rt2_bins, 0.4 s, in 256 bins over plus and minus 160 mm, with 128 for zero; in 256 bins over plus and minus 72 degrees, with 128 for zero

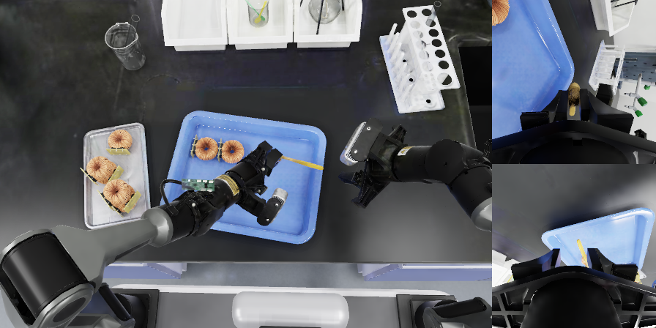R 271 -149 150, 31 46 -83, -86 51 -4, 37. L 297 4 123, 63 -58 -51, 36 -36 86, 12. Camera 2 4 856, 36 7 -93, 2 -100 -7

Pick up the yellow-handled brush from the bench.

0 131 149 126 132 129 144 147 109 146 135 131 114 122 255
